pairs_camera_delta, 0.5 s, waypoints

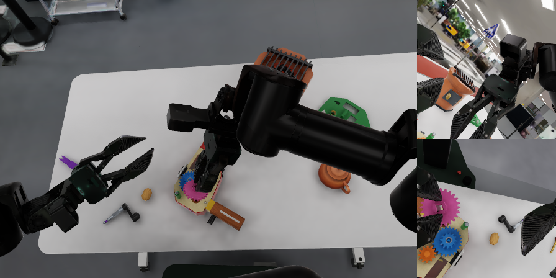R -23 106 729, -36 69 63, -14 -71 69, 20. L -138 14 687, 82 -54 17, 47 81 34, 28. Camera 854, -9 -42 -90

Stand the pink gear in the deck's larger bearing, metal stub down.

R: position x=-14 y=+12 z=-1 rotation rx=+20.9 ry=+3.3 rz=-16.5 grip=-20 | L: rotation rx=+0.0 ry=+0.1 rz=+0.0 grip=+1
